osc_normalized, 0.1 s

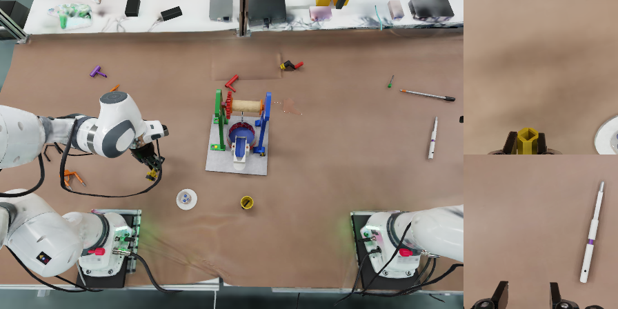R 333 -735 237, 19 22 -96, -23 -94 -26, 39. L 233 351 76, -28 -2 -96, -33 -94 12, 18. Camera -10 28 930, 33 2 -94, 0 -100 -3

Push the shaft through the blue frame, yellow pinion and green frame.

[-0.015, -0.037, -0.067, -0.051, 0.034, -0.017, 0.07, 0.000, 0.000, 0.000, 0.000, 0.000, 0.000, 1.00]
